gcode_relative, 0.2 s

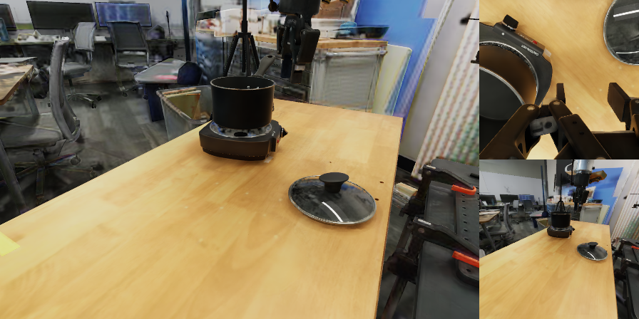R 508 39 224, 3 -1 -100, -77 64 -3, 49. Camera 245 587 331, 52 -73 -45, -81 -59 1

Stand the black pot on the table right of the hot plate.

G91 G1 X25.3 Y-11.2 Z3.2 A-0.2 B-0.1 C0.0 S48.4
